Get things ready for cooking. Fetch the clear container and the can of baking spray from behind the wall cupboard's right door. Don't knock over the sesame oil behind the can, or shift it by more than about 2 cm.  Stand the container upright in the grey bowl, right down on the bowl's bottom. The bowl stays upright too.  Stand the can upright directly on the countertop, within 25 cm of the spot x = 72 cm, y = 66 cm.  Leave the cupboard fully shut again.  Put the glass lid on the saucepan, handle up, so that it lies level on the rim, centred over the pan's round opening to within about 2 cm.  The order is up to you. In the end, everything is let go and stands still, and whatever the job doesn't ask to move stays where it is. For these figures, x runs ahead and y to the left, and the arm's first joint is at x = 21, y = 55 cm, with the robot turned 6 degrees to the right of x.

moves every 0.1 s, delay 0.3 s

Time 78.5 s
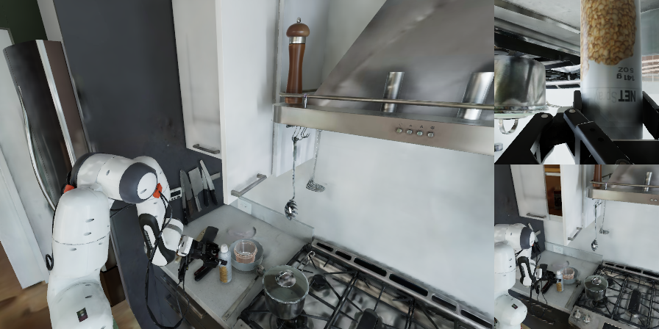C521 R474693455590542509490500600056e411563388

hold
R499500500500500500533
R499500499500500500533
R499500499500500500533
R499500499500500500526
R499500499500500500517
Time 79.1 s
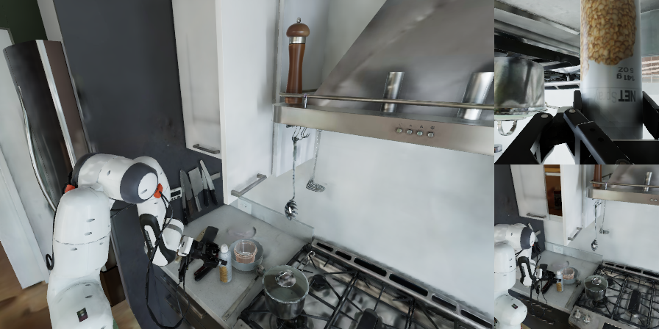C521 R474693455590542509490500599059e411563388

R499500499500500500507
hold
hold
hold
hold
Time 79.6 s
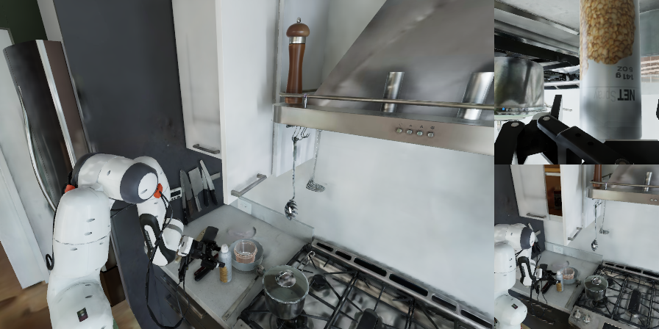C521 R474693455590542509490500599089e410562387

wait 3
R482485497499498505500
R463471496499496510500
R454456489498497516500
R452443483498497519500
R461441476498499521500
R471445470498500522500
R480452467498501523500
R483458467498501524500
